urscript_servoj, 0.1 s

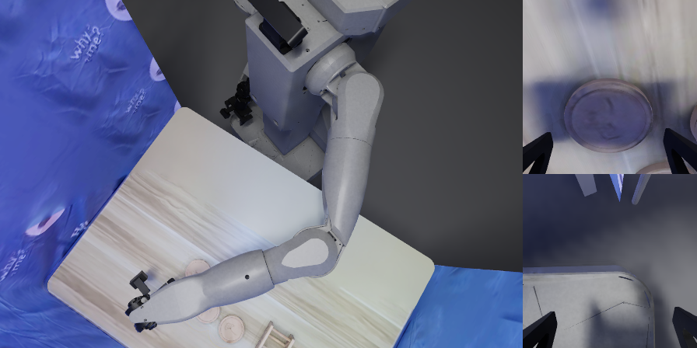R joints 53 -8 7 119 -13 -42 -13, 156 -195 -403, 38 1 -93, 0 -100 -1, 89. L joints 92 39 -94 -59 3 23 87, 764 306 36, 1 1 -100, -100 -6 -1, 89. Torso joints -590. Base. Camera 450 367 1091, -14 -17 -97, -78 63 0
servoj([0.9212, -0.1411, 0.1207, 2.0703, -0.2280, -0.7302, -0.2301]) # right
rq_move(3) # right
servoj([1.5983, 0.6881, -1.6464, -1.0332, 0.0506, 0.4084, 1.5224]) # left
rq_move(4) # left
set_torso([-0.590])
set_base([0.000, 0.000, 0.0000])

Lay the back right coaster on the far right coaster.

servoj([1.5809, 0.6809, -1.6464, -1.0270, 0.0532, 0.4057, 1.5082]) # left
rq_move(0) # left
